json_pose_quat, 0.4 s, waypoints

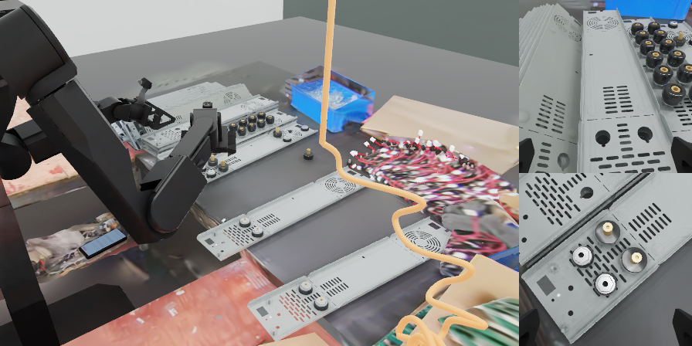R 428 -60 100, 30 47 -83, 84 -55 -1, 99. L 437 238 112, 93 3 -38, 4 -100 1, 99. Camera -131 -1038 687, 52 69 -50, 80 -60 -1
{"right": {"position": [0.428, -0.060, 0.100], "rotation": [0.144, -0.841, -0.455, -0.255], "gripper": 0.099}, "left": {"position": [0.437, 0.238, 0.112], "rotation": [0.008, -0.829, -0.017, -0.559], "gripper": 0.099}}

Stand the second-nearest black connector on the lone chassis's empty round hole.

{"done": true}
